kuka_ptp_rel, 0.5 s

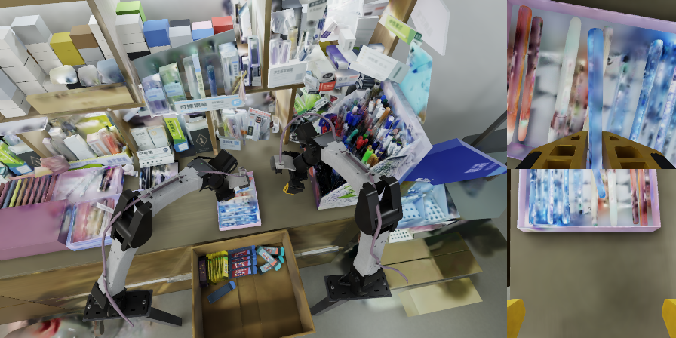R joints 20 109 94 -61 -29 -71, 361 -184 163, 4 54 -84, 100 5 8, 93. L joints -45 131 112 -52 6 29, 356 16 78, 15 -30 -94, -96 -26 -7, 8. Camera -144 -43 997, 55 -3 -83, -7 -100 -1

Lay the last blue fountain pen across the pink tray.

R: PTP_REL {A1 0.00, A2 0.12, A3 0.19, A4 -0.22, A5 0.03, A6 0.18}
R: GRIP(93.6)
L: PTP_REL {A1 -0.24, A2 3.10, A3 1.79, A4 -0.85, A5 1.21, A6 3.27}
L: GRIP(0.8)
